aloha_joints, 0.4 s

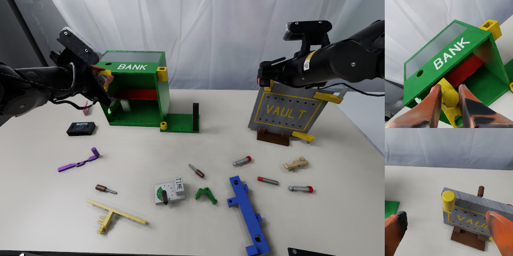R joints 12 80 -58 -23 24 29, 397 -241 261, 80 1 -60, 1 -100 -1, 99. L joints -2 80 -45 39 -8 -3, 409 217 262, 91 -20 -37, -39 -74 -55, 18. Camera -14 -12 481, 72 0 -70, 0 -100 0
[-0.032, 1.395, -0.786, 0.677, -0.145, -0.051, 0.18, 0.210, 1.390, -1.006, -0.397, 0.416, 0.512, 0.99]

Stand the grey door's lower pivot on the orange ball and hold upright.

[-0.081, 1.193, -0.825, 0.439, 0.141, -0.048, 0.00, 0.204, 1.403, -1.005, -0.399, 0.419, 0.514, 1.00]
